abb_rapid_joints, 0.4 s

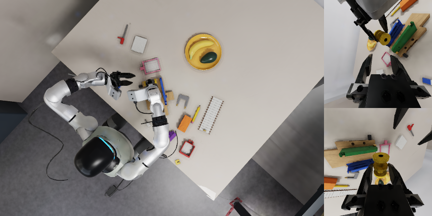R joints -94 -18 70 32 5 -2 69, 336 88 169, 18 39 -90, 47 77 43, 39. L joints -44 111 -63 -23 -30 -20 -11, 292 163 190, 69 -57 -45, -60 -11 -79, 46. Camera 266 -65 1327, 3 3 -100, 71 -70 0
T_ROB_R: MoveAbsJ [-94.4,-17.5,69.8,32.5,4.9,-2.2,68.7], vmax, fine, tool0;
T_ROB_R: g_MoveTo 39.3;
T_ROB_L: MoveAbsJ [-44.0,111.0,-63.2,-22.7,-30.3,-20.2,-10.9], vmax, fine, tool0;
T_ROB_L: g_MoveTo 46.1;

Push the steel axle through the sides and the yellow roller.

T_ROB_R: MoveAbsJ [-91.3,-13.7,77.8,32.4,-4.4,2.3,60.8], vmax, fine, tool0;
T_ROB_R: g_MoveTo 0.0;
T_ROB_L: MoveAbsJ [-40.8,108.1,-67.6,-22.0,-40.9,-13.9,0.8], vmax, fine, tool0;
T_ROB_L: g_MoveTo 44.9;
